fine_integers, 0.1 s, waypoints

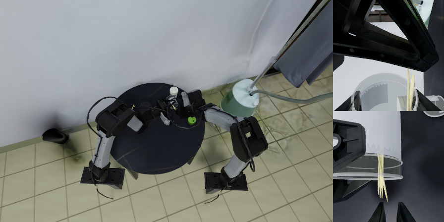R 347 -62 85, 36 53 -77, 44 -82 -37, 14. L 383 -30 106, 54 -84 -5, -3 4 -100, 48. Camera -159 5 962, 50 0 -87, 4 -100 2
34721,-6217,8543,-25237,-4741,-6556,1354,38346,-3040,10626,-5705,19503,-18550,4794

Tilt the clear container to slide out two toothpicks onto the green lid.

34623,-6019,8684,-25194,-4825,-6518,1278,38342,-2975,10658,-5722,19505,-18497,4293
